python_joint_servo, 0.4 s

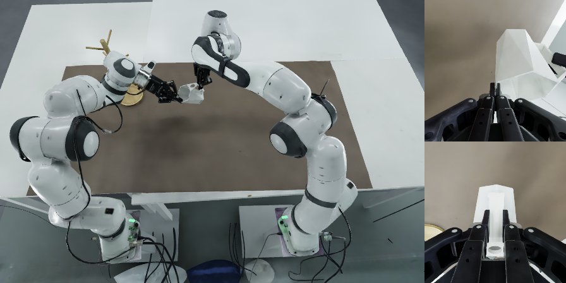R joints 33 28 -2 -72 15 102 94, 560 24 222, -11 22 -97, -89 -45 0, 17. L joints -11 9 -7 -115 -57 106 3, 509 118 181, -23 -79 -57, 31 -61 73, 3. Camera -183 -6 1118, 45 -2 -89, -3 -100 0
right.servo_j([0.582, 0.482, -0.035, -1.260, 0.265, 1.787, 1.640])
right.gripper.move(0.017)
left.servo_j([-0.184, 0.158, -0.128, -2.003, -1.002, 1.857, 0.058])
left.gripper.move(0.003)

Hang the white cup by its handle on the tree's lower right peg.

right.servo_j([0.588, 0.479, -0.033, -1.259, 0.264, 1.784, 1.642])
right.gripper.move(0.050)
left.servo_j([-0.181, 0.158, -0.135, -1.997, -0.998, 1.854, 0.051])
left.gripper.move(0.000)
